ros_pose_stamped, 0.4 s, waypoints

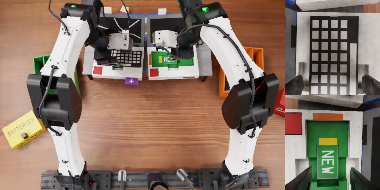R 420 -68 155, 7 35 -93, 100 2 8, 45. L 423 121 141, -1 -45 -89, -100 8 -3, 72. Camera 24 27 902, 31 1 -95, -2 -100 -2
right_pose: {position: {x: 0.4203, y: -0.0683, z: 0.1549}, orientation: {x: -0.682, y: -0.709, z: -0.153, w: 0.098}}
right_gripper: {position: 0.0447}
left_pose: {position: {x: 0.4231, y: 0.1215, z: 0.1408}, orientation: {x: 0.658, y: -0.717, z: 0.166, w: 0.159}}
left_gripper: {position: 0.0716}

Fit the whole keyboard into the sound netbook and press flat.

right_gripper: {position: 0.0443}
left_pose: {position: {x: 0.4230, y: 0.1213, z: 0.1252}, orientation: {x: 0.660, y: -0.714, z: 0.158, w: 0.172}}
left_gripper: {position: 0.0723}
